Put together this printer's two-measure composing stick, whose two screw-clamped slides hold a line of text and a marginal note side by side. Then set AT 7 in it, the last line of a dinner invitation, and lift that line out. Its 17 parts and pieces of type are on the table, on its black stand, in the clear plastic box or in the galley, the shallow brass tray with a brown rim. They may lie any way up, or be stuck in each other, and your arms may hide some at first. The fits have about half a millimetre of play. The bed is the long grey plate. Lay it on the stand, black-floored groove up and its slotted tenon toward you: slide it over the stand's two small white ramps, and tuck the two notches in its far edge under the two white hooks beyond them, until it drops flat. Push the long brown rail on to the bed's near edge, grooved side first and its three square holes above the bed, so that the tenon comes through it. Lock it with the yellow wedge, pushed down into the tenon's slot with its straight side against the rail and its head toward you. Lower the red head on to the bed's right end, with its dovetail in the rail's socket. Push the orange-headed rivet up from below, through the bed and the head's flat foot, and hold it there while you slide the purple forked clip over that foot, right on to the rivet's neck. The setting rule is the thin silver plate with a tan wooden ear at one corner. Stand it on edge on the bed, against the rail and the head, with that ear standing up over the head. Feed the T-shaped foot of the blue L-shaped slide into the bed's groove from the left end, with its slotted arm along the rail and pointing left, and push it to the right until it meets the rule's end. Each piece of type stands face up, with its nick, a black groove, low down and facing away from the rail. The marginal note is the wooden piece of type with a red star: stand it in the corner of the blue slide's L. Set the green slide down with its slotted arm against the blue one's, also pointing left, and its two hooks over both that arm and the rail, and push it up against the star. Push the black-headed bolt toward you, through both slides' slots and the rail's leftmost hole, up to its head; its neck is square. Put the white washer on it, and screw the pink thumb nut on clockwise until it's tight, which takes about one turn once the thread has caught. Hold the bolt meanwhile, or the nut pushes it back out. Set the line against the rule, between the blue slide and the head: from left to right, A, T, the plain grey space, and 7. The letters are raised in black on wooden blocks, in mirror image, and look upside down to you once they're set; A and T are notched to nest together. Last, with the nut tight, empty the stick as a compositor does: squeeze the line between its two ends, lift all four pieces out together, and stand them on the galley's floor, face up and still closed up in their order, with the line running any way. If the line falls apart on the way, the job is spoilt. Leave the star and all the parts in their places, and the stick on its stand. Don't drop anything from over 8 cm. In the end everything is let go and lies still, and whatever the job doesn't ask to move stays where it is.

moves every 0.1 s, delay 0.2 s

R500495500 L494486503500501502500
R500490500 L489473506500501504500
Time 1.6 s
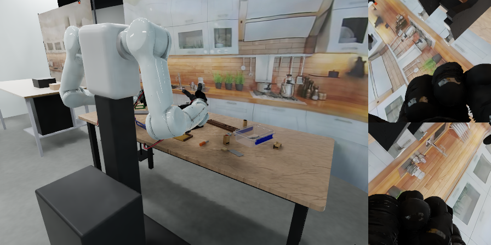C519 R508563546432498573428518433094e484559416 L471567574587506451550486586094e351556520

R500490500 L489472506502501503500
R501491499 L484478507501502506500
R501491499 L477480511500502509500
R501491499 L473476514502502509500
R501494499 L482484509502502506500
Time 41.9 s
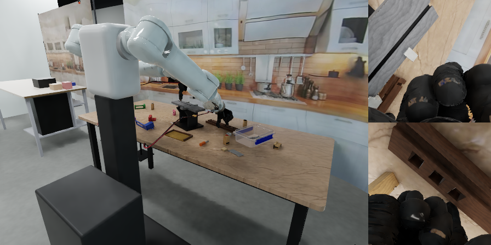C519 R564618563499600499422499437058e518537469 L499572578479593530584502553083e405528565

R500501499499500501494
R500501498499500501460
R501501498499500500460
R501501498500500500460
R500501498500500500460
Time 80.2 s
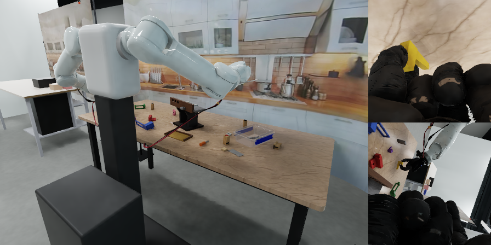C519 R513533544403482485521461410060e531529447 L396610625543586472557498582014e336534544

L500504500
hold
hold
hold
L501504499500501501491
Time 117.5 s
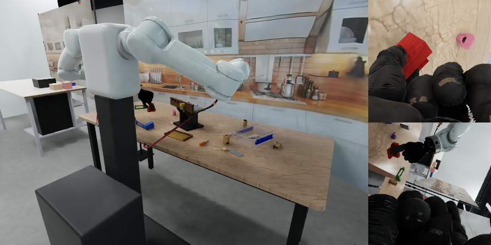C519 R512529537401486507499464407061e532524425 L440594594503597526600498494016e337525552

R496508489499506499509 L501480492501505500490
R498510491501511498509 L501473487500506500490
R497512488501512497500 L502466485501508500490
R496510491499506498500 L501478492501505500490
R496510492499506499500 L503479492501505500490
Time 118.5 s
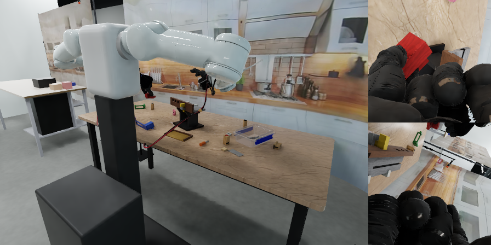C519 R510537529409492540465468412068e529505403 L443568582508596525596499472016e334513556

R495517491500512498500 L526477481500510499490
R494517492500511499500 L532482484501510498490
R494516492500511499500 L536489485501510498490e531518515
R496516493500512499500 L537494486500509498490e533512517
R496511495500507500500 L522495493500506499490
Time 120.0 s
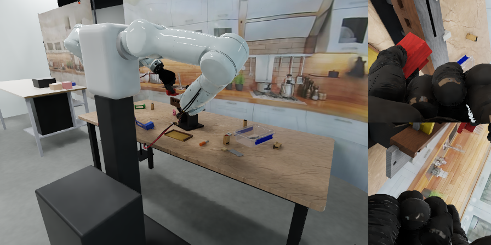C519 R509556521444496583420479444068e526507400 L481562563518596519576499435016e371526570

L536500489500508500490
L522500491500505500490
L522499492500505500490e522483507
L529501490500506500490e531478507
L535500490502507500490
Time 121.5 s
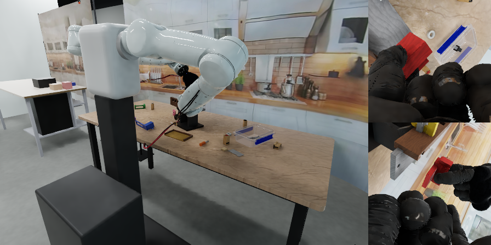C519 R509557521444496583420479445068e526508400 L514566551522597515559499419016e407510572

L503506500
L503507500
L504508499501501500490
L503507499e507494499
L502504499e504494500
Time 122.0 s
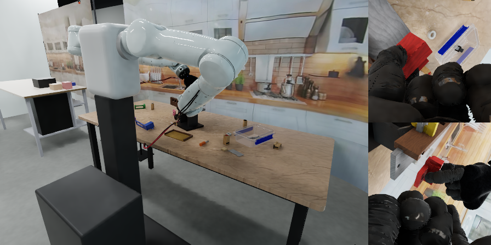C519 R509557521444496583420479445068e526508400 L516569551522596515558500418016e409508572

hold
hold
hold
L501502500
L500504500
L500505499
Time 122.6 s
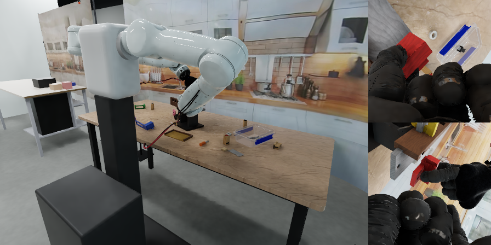C519 R509557521444496583420479445068e526508400 L516570551522596516557500418016e410507572

L499505499500499501490
L499505499
L499505498e503496500
L500504498e503495500
hold
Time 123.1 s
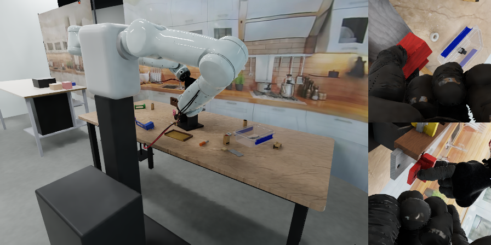C519 R509557521444496583420479445068e526508400 L516573550521597516558501419016e410508572

hold
hold
hold
L500499499
L500499499500500501490
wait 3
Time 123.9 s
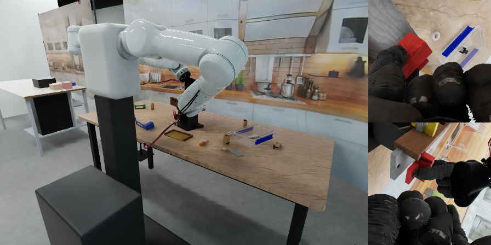C519 R509557521444496583420479445068e526508400 L516573550520597516558501418015e411507572

hold
hold
L499500500
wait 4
L500502499
L500503499
L500504500
L500505500
L500505499
L500505499
L500504499
L500502499
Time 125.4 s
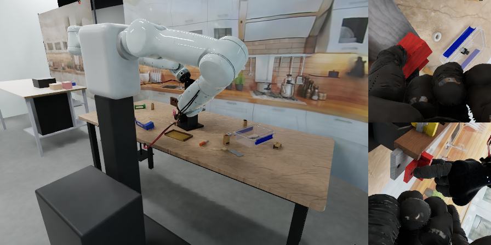C519 R509557521444496583420479445068e526508400 L516575550520597516558501419015e411507571

hold
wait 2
L500503499
L500506499
L500507500
L499506500
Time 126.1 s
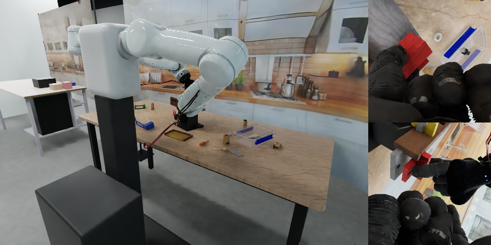C519 R509557521444496583420479445068e526508400 L516576550520597516558502419015e411508571

L499506499
L499507499
L499506500
L499504500
L500503500
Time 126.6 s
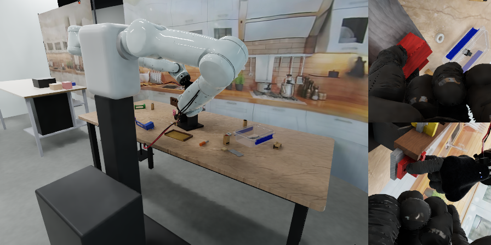C519 R509557521444496583420479445068e526508400 L516579550520597516558501419015e412509571

L500503499
L499502499
hold
hold
hold
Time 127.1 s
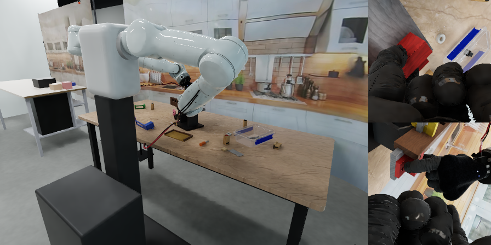C519 R509557521444496583420479445068e526508400 L516579550520597516558501419015e412509570

L501501501500500501517
L503500502500500501517
L502500502500499500511
L501499502
L500496501
L500492500
L499483499
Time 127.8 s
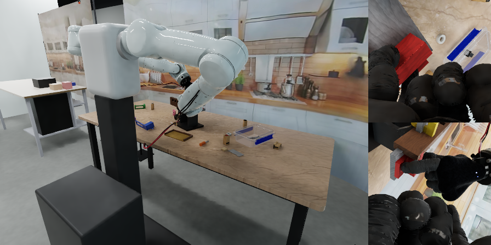C519 R509557521444496583420479445068e526508400 L516580550520597516559502419026e412509571

L498476500
L497467499
L496461498
L499473500
L501489502e500490502
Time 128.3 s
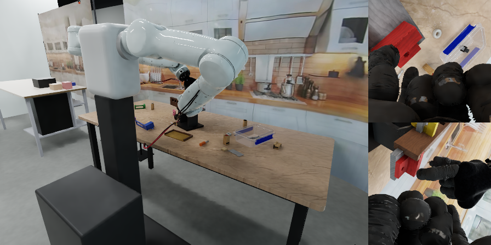C519 R509557521444496583420479445068e526508400 L514568548519597515559502419026e410505572

L500498502e501493500
L501499503
L501498502
L501498502
hold
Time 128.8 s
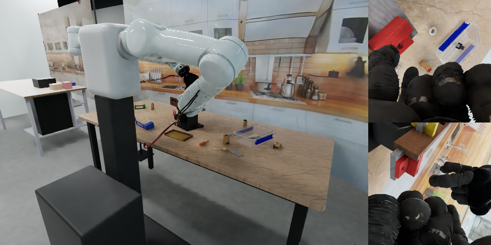C519 R509557521444496583420479445068e526508400 L515565548520597516559501419026e408503574

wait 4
R502507496500495496500 L487503506499495500496
R504515493501490491500 L474506513497489499500
R508516493500492491500 L475507512497490499500
R508514494499492491500 L474507511497489499500
R505514494500490489500 L471507511496486499500
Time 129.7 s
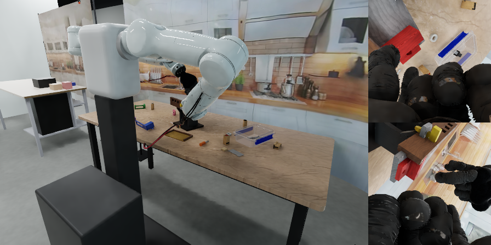C519 R510561519436500577424486437068e526508400 L508567553519597516567499426025e399504576

R507511495500493492500 L475507510497489499500
R507511496500492492500 L475507510496488499500
R505513495501488488500 L471507512495484498500
R507509497500493492500 L479506509497490499500
R508508497500493492500 L479506507497490500500
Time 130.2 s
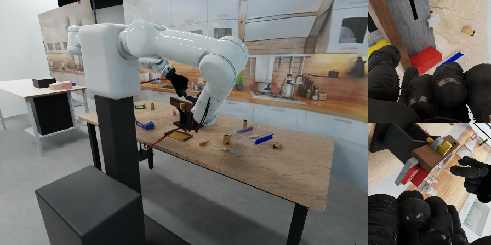C519 R510567516423513563436499423068e526509400 L495569559518597514584492446025e383508577

R505511495501489489500 L476505510496484499500
R509513496501488487495 L470508513495482499500
R508512496501487487495 L470508512495482498500
R510511496501488486493 L470508512495482498500
R509511497501488486495 L470508511495482499500
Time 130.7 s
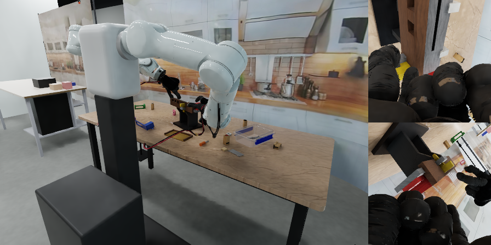C519 R512574513416530545457512411064e526513402 L482572566517598512596486475025e365509575

R508510497501488487494 L472508511495482499500
R509510497501488487500 L473508511495482498500
R509510497501487487493 L472509511495482499500
R508510498502487487495 L472510510494482499500
R508510498502488487494 L474510510494482498500
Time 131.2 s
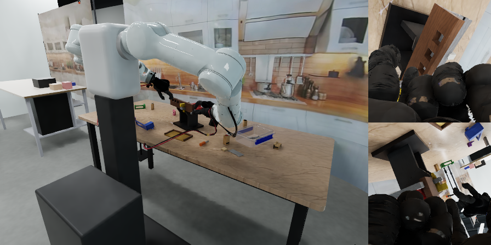C519 R514580510416548525482519404051e526518405 L469575573517598510598482506025e352509570

R508509498501488487500 L474511510495482499500
R508508498501488487494 L473511509495482499500
R508508499502488487500 L474512508495482499500e484502489
R508509498502488487488 L474513509495482499500e486503490
R507508498502487488490 L474513508494482499500
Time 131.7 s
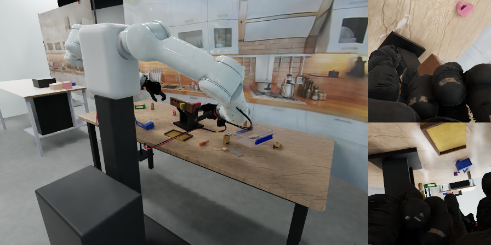C519 R516587507427568506512521403040e527522410 L457580579518598507590481540025e344508566

R507509498501487488500e508498514 L474514509494482499500
R507510498501488487500e509495513 L475513510495482499500
R507511496501487486500 L475514509495482499500
R508510497501487487500 L475514509495482498500
R506511497501487488500 L474514510495482498500
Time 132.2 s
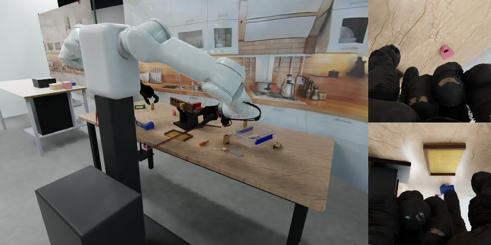C519 R519594504448585490543516411028e529523416 L443587586520598504567484572025e338508562

R505512496501488488500 L473515511495482499500
R506514496501488487500e507493510 L472515512495482499500
R505514495501487487500e507492510 L472515512495482499500
R507515493501486487500 L470516514496482499500
R507516493501487488500 L470516514496482499500
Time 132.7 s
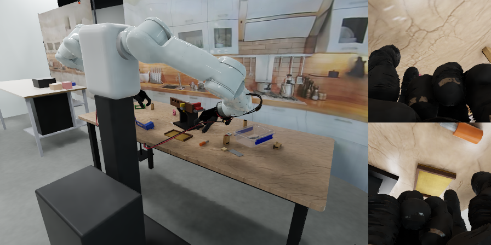C519 R521601501470594482564505423028e531522420 L431593591522597502541489590025e336508560

R503510497500493493500 L480510508497489500500
R501502500 L482509508498491500500
L479511510497489499500
L478512510497489500500
L486507506499494500500
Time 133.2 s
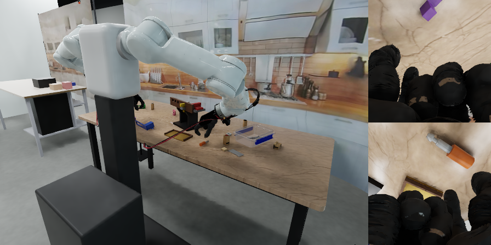C519 R523606499483596480572498431028e532521422 L419599597524597501518494598025e335508559

Re503494503 L489505505499496500500
Re504493503 L489506505499495500500
R502500499 L489505505499495500500
L491505503499496500500
L493504503
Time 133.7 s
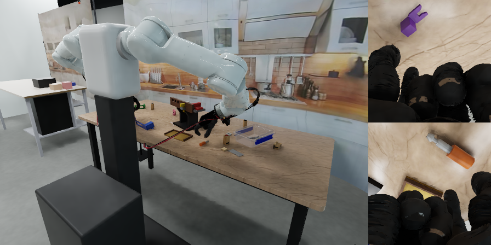C519 R523606499483597480572498431028e533520423 L413602600524597502508496600025e334508558

L493504503499498500500
L493503503499497500500
L493503503499497500500
L494503502
L497501501e497503496
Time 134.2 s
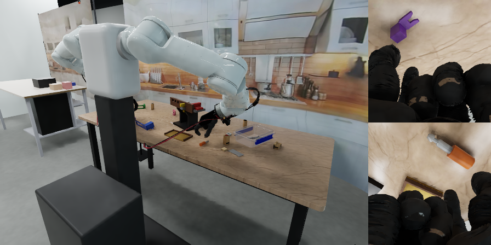C519 R523606499483596480572498431028e533520423 L410604601525597501503498600025e333508557

Le498503497
L499502498
L500502498
L500502498
hold
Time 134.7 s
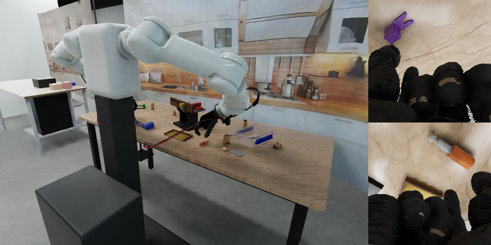C519 R523606499483596480572498431028e533520423 L409604602524597501503498600025e333508557

hold
hold
hold
R497510499
R495519497
R493519496
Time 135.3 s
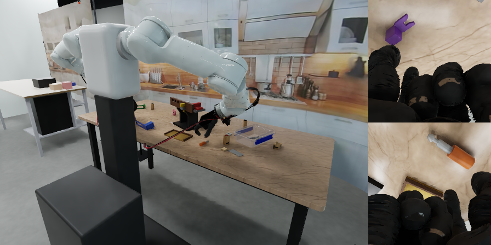C519 R523606499484597481572498431028e533520423 L409604602524597501503498600025e333509557

R494516496500501501500
R496514497
R496513496
R496508498
R497506499
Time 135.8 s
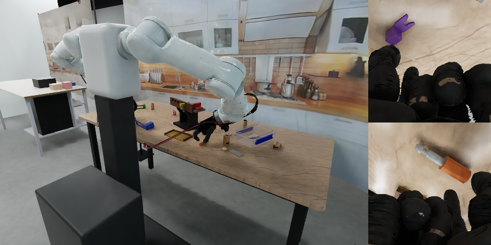C519 R521614498483597481571499430028e532523424 L409604602524597501503498600025e333509557

R497507499
R497508498
R497508497
R497508498
R497506499500500500493
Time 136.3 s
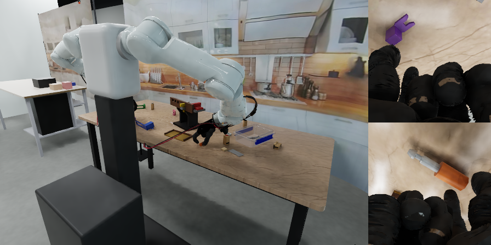C519 R520617497483597481571499430028e532524424 L409604602524597501503498600025e333509557

R497503499500500500493
R498502499500499501491
R499501500500499501493
R499501500500500500486
R499501500500500500489
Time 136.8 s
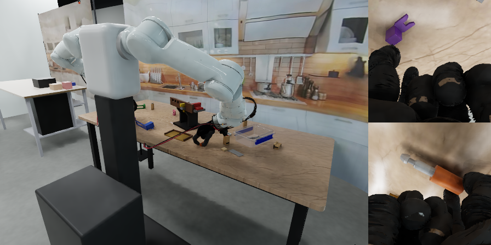C519 R520619497483597481572499430015e531525425 L409604602524597501503498600025e333509557

R499501499499500500490
R500501499499500500490
R500500500
hold
hold
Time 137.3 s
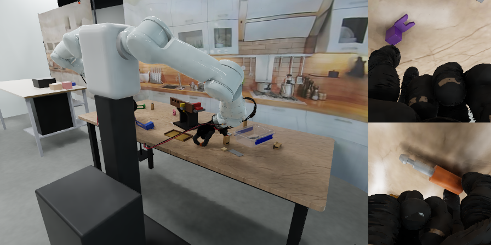C519 R520619497483597480572499430015e531525424 L409604602524597501503498600025e333509557

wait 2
R500492500
R500483500
R501476501
R502475502
R502485502
R502494502
R501498501
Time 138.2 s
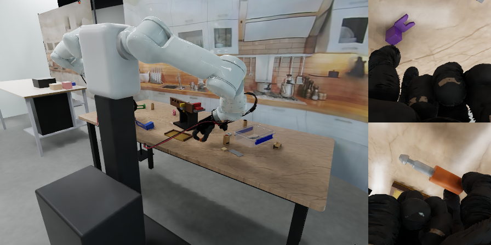C519 R520611497483596480572498430015e532521422 L409604602524597501503498600025e333509557

R500498501
R500498501
R501498501
hold
hold
hold
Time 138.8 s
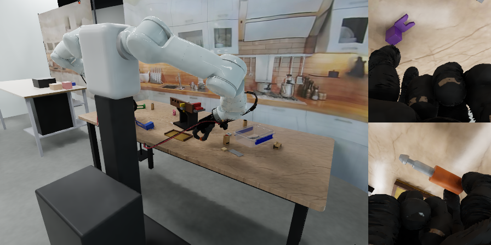C519 R520610497483597480572498430015e532521421 L409604602524597501503498600025e333510557

hold
L503510500500497499500
L505519500500495499500
L505520499500495500500
L505516499500496500500
L504513499500497500500
L503511500500497500500
